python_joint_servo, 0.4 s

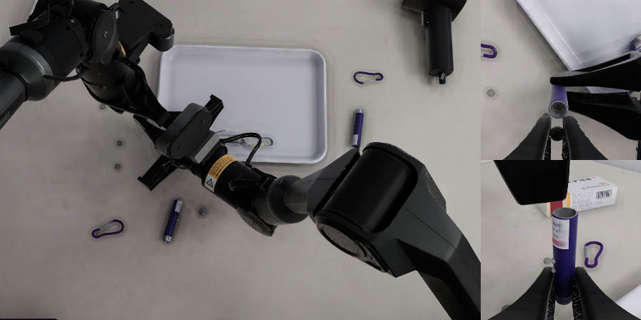R joints 53 139 -60 2 -60 -1, 337 138 49, 60 78 -19, 79 -61 -1, 12. L joints -23 105 -73 -4 57 18, 335 152 117, 10 -9 -99, -63 -78 1, 7. Camera -6 11 856, 33 -1 -94, 1 -100 1
right.servo_j([0.921, 2.420, -1.046, 0.031, -1.039, -0.015])
right.gripper.move(0.012)
left.servo_j([-0.395, 1.837, -1.267, -0.074, 0.989, 0.318])
left.gripper.move(0.007)

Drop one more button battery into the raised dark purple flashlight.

right.gripper.move(0.007)
left.servo_j([-0.405, 1.837, -1.288, -0.066, 1.004, 0.308])
left.gripper.move(0.002)
